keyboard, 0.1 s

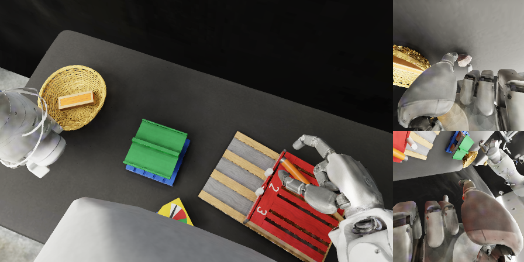R 183 603 168, -62 67 40, -53 1 -85, 50, tips -49 -67 197, -47 -128 196, -21 -78 98, -2 -81 93, 17 -87 81. L -436 824 273, -1 100 0, -100 -1 1, 43, tips -48 74 197, -46 125 196, -19 78 100, 0 81 94, 19 84 83. Camera 842, 0 93 36, 100 0 0

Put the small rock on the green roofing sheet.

R> z3 L> z2
